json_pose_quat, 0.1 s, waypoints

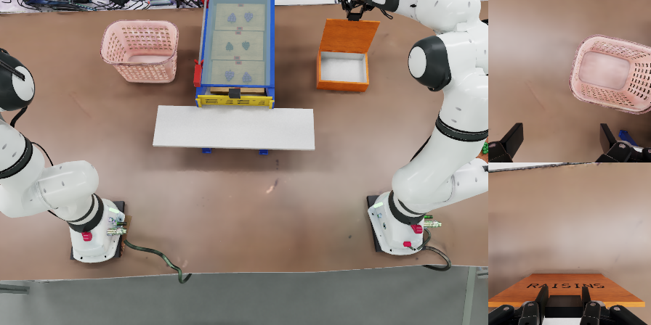R 706 -422 235, 9 -3 -99, -8 -100 3, 41. L 595 550 453, -2 -2 -100, 19 -98 1, 87. Camera -304 -4 1267, 38 1 -93, -2 -100 -1
{"right": {"position": [0.706, -0.422, 0.235], "rotation": [0.015, 0.998, -0.041, 0.048], "gripper": 0.041}, "left": {"position": [0.595, 0.550, 0.453], "rotation": [0.007, 0.995, 0.097, -0.009], "gripper": 0.087}}

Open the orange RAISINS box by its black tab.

{"right": {"position": [0.716, -0.421, 0.232], "rotation": [0.005, 0.998, -0.041, 0.053], "gripper": 0.001}}
